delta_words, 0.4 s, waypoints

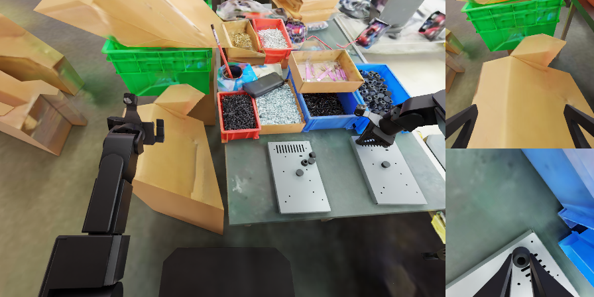R 477 557 369, -17 98 12, 58 0 82, 20. L -243 485 383, -9 55 83, 99 12 3, 99. Base. Camera 593, 1 86 52, 100 -1 0

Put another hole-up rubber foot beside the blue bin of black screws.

R right 3 down 2 near 1 tipaway 0 close 5 L right 0 tipaway 0 B500500500
